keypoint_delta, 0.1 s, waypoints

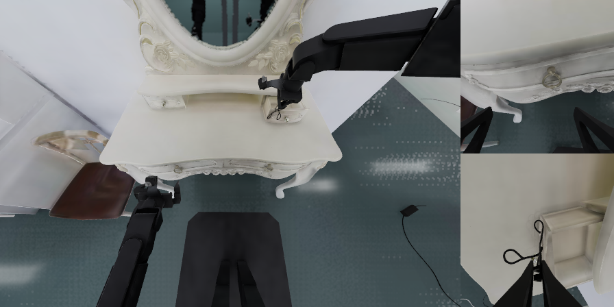R 196 338 408, 1 98 18, 13 -18 98, 10. L -261 506 149, -12 52 84, 99 16 4, 99. Base. Camera 466, 0 87 49, 100 0 0

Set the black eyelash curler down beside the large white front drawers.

R518499514500498511498502491 L500501501501499500501499500 B499499500
